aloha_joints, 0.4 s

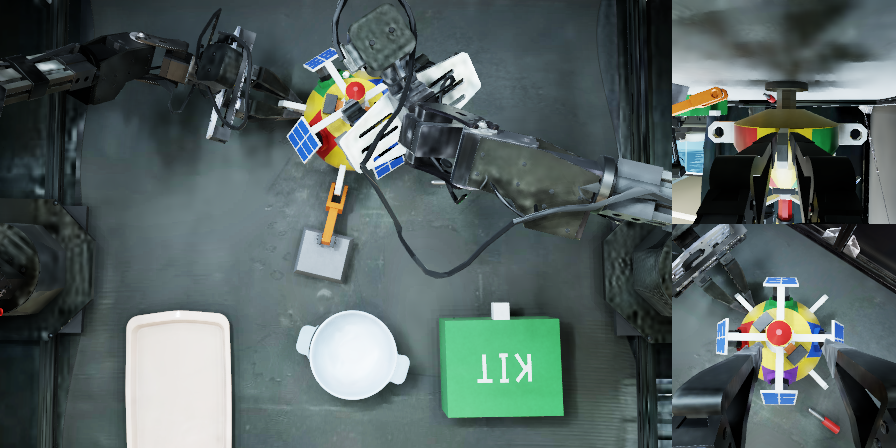R joints -15 3 2 -28 57 50, 198 -30 232, 50 35 -79, 58 -82 1, 46. L joints 54 25 33 -98 61 144, 225 71 63, -24 -92 -32, 97 -25 -1, 8. Camera -2 2 907, 8 1 -100, 0 -100 -1
[0.947, 0.432, 0.569, -1.702, 1.071, 2.517, 0.13, -0.270, 0.051, 0.042, -0.488, 0.990, 0.879, 0.77]

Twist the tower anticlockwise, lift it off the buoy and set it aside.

[0.947, 0.432, 0.569, -1.702, 1.071, 2.517, 0.00, -0.242, 0.079, -0.007, -0.471, 1.045, 0.902, 0.78]
